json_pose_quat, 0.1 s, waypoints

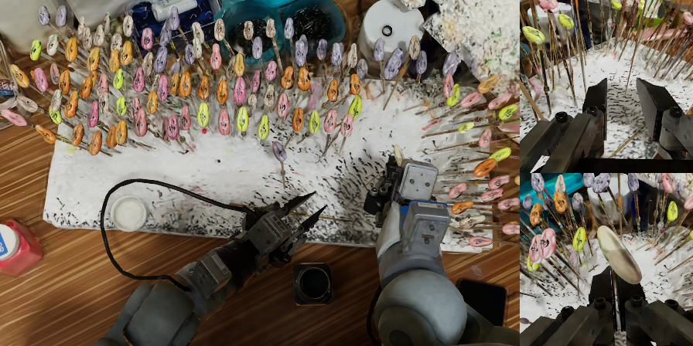R 363 -182 246, 76 -11 -64, -21 -98 -8, 3. L 325 -76 178, 54 -78 -33, -82 -57 0, 25. Camera 112 26 1210, 25 -2 -97, -8 -100 0
{"right": {"position": [0.363, -0.182, 0.246], "rotation": [0.009, 0.898, -0.111, 0.425], "gripper": 0.003}, "left": {"position": [0.325, -0.076, 0.178], "rotation": [0.269, 0.722, -0.376, 0.514], "gripper": 0.025}}

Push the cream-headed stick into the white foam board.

{"right": {"position": [0.361, -0.145, 0.247], "rotation": [-0.009, 0.908, -0.027, 0.417], "gripper": 0.000}, "left": {"position": [0.326, -0.076, 0.180], "rotation": [0.268, 0.722, -0.377, 0.516]}}
